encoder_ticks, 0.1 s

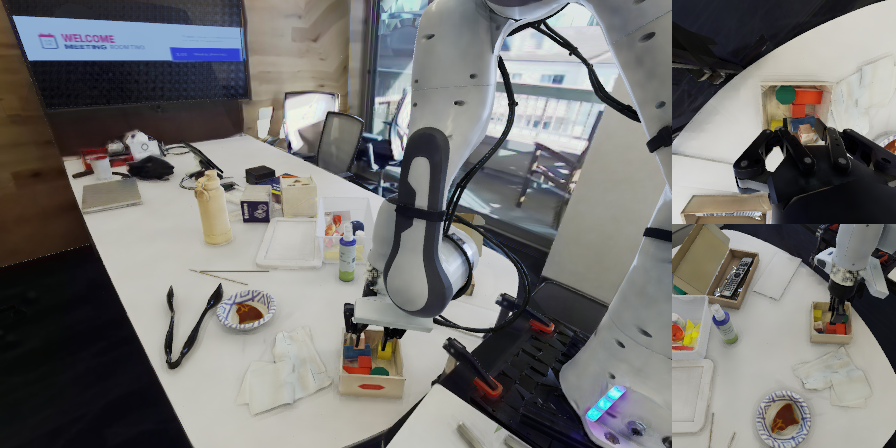R joints 11 37 6 -152 6 194 53, 377 122 83, 8 7 -99, 69 71 10, 52. Camera 36 527 642, 67 -59 -46, -65 -76 2
2173,2468,2118,319,2121,4256,2648,52

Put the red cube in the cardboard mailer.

2171,2506,2122,345,2117,4261,2641,52
